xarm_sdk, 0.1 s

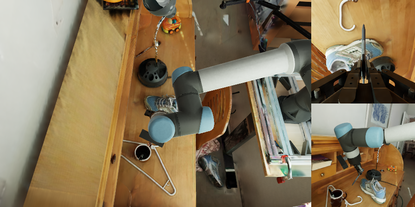R 693 167 210, 2 -50 -86, 92 -32 21, 8. Camera 690 519 1049, 3 -44 -90, -100 -7 1
arm.set_servo_cartesian([693.2, 166.6, 210.0, 166.3, 27.3, 64.7])
arm.set_gripper_position(83)

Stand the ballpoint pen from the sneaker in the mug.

arm.set_servo_cartesian([734.5, 254.6, 215.4, 165.9, 40.3, 86.5])
arm.set_gripper_position(2)
